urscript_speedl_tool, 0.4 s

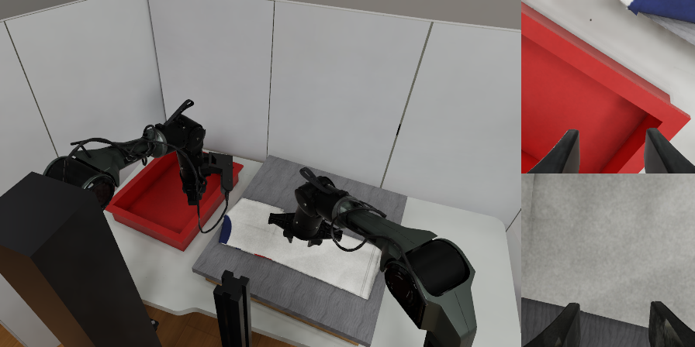R 96 731 546, -4 97 26, 97 10 -24, 37. L -161 695 673, -3 98 21, 5 21 -98, 36. Camera 899, 0 69 73, 100 0 0

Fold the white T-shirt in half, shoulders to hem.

speedl(in_tool([0.009, -0.111, 0.031, 0.06, 0.05, -0.06]), a=5) # right
rq_move(157) # right
speedl(in_tool([-0.111, -0.012, 0.002, -0.05, -0.04, -0.20]), a=5) # left
rq_move(162) # left
